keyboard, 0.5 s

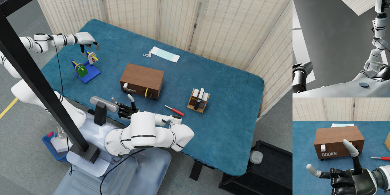R -126 945 579, -40 -75 52, -82 55 16, 98, tips -5 68 144, -12 155 151, -15 87 76, -34 78 72, -51 80 66. L -331 967 921, 22 96 -19, 75 -4 66, 71, tips 5 78 138, 19 140 151, 21 87 84, 37 78 73, 54 80 67. Camera 1155, 1 85 53, 100 -1 0

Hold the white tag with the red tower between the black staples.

R> a30 r22 s6 i11 q2 l5 z6 L> a14 f9 w15 k3 q4 z9 thumb 0 -1 1 index 0 1 0
